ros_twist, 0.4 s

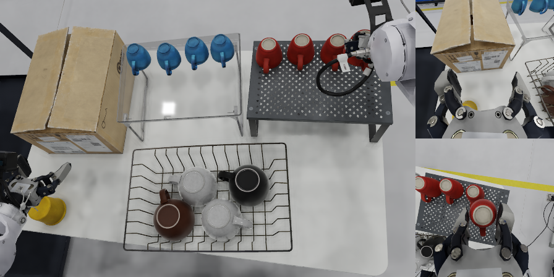R 616 -388 250, 64 9 -76, 13 -99 0, 56. L 381 318 183, 90 -9 -42, -10 -99 0, 106. Camera 155 -209 887, 36 19 -91, 6 -98 -18

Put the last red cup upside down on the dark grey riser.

right_twist: {linear: {x: 0.094, y: -0.087, z: -0.136}, angular: {x: -0.01, y: -0.01, z: -0.45}}
right_gripper: {position: 0.032}
left_twist: {linear: {x: 0.000, y: 0.000, z: 0.000}, angular: {x: 0.00, y: 0.00, z: 0.00}}
left_gripper: {position: 0.106}
